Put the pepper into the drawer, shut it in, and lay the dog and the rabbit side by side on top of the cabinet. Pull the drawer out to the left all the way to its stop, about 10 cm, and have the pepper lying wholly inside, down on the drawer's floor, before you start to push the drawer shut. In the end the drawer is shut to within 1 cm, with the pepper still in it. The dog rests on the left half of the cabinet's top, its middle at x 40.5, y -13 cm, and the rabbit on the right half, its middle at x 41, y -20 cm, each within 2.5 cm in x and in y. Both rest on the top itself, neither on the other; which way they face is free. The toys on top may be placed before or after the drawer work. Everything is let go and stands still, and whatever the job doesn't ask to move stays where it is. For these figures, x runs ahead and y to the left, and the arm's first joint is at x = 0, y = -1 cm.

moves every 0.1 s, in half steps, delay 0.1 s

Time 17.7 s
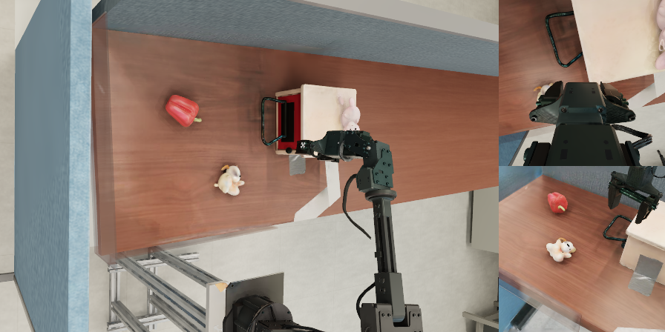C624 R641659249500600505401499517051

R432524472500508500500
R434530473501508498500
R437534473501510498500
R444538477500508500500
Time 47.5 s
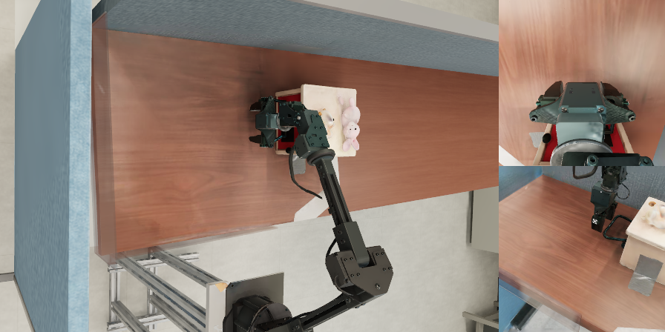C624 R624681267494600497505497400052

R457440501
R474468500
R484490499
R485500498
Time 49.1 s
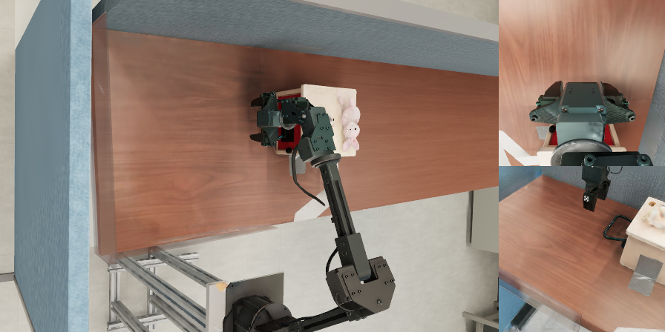C624 R618671268494600498507499400052

hold
hold
hold
hold
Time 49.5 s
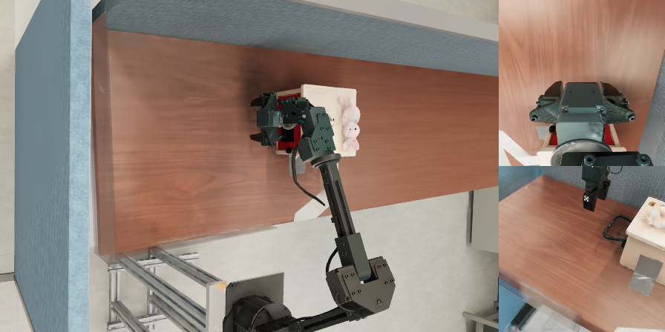C624 R618671268494600498507499400052

hold
hold
hold
hold
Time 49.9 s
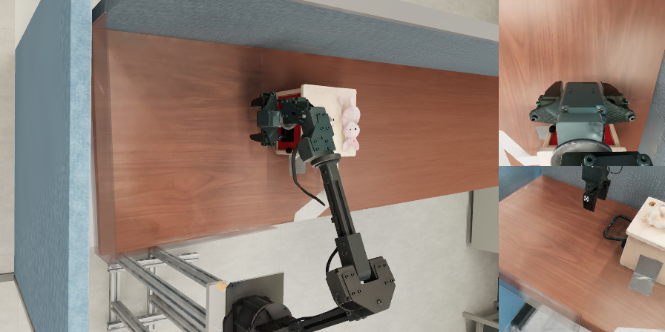C624 R618671268494600498507499400052

done
